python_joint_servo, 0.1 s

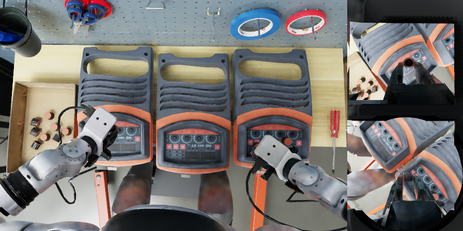R joints -17 -98 64 -29 49 2 2, 142 -193 131, 29 46 -84, 83 -56 -2, 20. L joints -3 76 -28 -32 -68 35 14, 185 170 134, 39 -27 -88, -56 -83 1, 22. Camera 153 0 855, 10 2 -99, 3 -100 -2
right.servo_j([-0.293, -1.704, 1.118, -0.501, 0.855, 0.042, 0.038])
right.gripper.move(0.020)
left.servo_j([-0.053, 1.323, -0.497, -0.557, -1.183, 0.609, 0.248])
left.gripper.move(0.022)

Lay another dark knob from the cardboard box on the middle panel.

right.servo_j([-0.282, -1.740, 1.120, -0.365, 0.814, -0.086, 0.163])
right.gripper.move(0.016)
left.servo_j([-0.138, 1.197, -0.577, -0.659, -1.197, 0.733, 0.413])
left.gripper.move(0.017)
